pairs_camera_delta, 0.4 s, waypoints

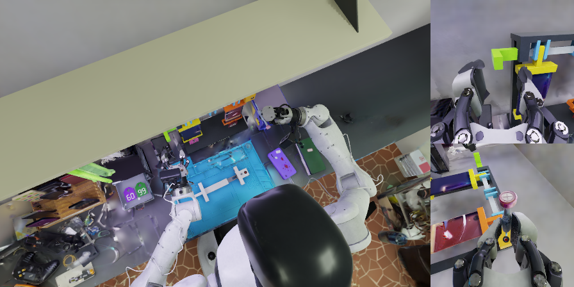R 179 -105 967, -94 2 -33, 30 -39 -87, 13. L -161 15 941, -22 -97 0, 97 -22 6, 43. Camera 1228, 0 -27 -96

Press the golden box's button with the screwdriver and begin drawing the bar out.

R: position x=+0 y=+1 z=-1 rotation rx=+0.0 ry=-0.1 rz=+0.0 grip=-13 | L: position x=-6 y=-12 z=-1 rotation rx=+0.1 ry=+0.1 rz=-0.1 grip=+1
